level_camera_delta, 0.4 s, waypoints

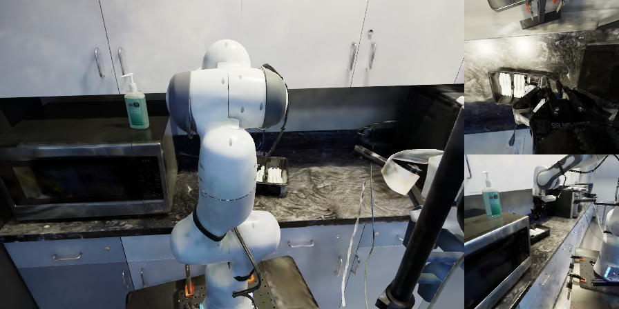R -39 563 989, -4 99 10, -100 -4 1, 23. Camera 818, 0 50 86, 100 0 0

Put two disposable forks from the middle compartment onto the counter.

R628612584497512495501
